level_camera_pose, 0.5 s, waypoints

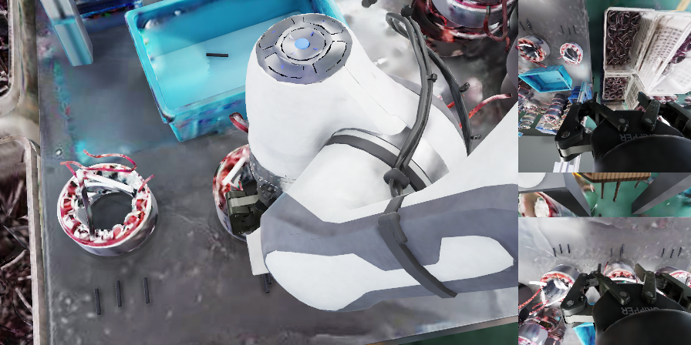R 14 733 294, 0 100 -1, -98 -1 -17, 75. L -426 462 250, -12 88 45, -97 -1 -24, 88. Camera 856, -3 89 45, 100 3 0
R503683323500600499402499483075 L393615313488588545403499476088

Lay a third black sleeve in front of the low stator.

R505670328499600500402499481088
